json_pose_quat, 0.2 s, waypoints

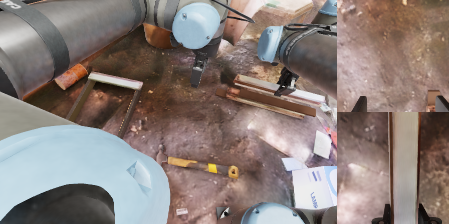R 439 -409 127, 0 0 -100, 94 -33 0, 36. L 437 -108 198, -1 1 -100, 94 -33 -1, 88. Camera 6 1 701, 51 -2 -86, -1 -100 2
{"right": {"position": [0.439, -0.409, 0.127], "rotation": [0.002, -0.816, -0.579, 0.000], "gripper": 0.036}, "left": {"position": [0.437, -0.108, 0.198], "rotation": [0.005, -0.816, -0.578, 0.001], "gripper": 0.088}}

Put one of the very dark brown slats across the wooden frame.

{"right": {"position": [0.384, -0.409, 0.142], "rotation": [0.000, -0.816, -0.578, 0.000], "gripper": 0.025}, "left": {"position": [0.443, -0.170, 0.186], "rotation": [0.004, -0.816, -0.578, 0.001]}}
